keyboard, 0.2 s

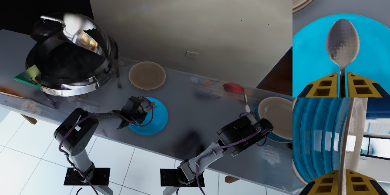R 652 837 398, 84 32 43, 28 -95 15, 4. L 1 876 497, 47 69 55, 77 -1 -64, 8. Camera 941, 2 83 56, 100 -2 0

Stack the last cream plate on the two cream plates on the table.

R> r4 w1 j1 x4 L> x8
